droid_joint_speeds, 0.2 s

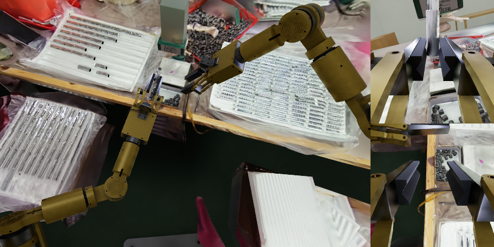R joints -4 64 29 -48 88 80 -37, 600 -111 205, 17 54 -82, 95 -32 -1, 35. L joints 49 96 -18 -54 60 54 -91, 649 -11 164, 94 -33 -2, -32 -92 -23, 15. Camera 151 -36 915, 40 -7 -91, -8 -100 5

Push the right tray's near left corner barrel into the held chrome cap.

[0.01, -0.02, -0.01, -0.05, 0.01, 0.01, 0.04, 0.60, -0.04, -0.03, 0.11, -0.03, -0.10, 0.04, -0.59, 1.00]
